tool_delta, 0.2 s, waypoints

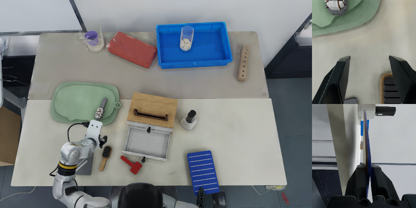R 179 1060 21, 12 1 99, -1 -100 1, 4. L -246 1023 245, 12 85 50, 96 2 -27, 46. Camera 1085, -1 94 35, 100 1 0

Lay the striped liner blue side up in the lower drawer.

R501520506497512499496 L472522483498499500501
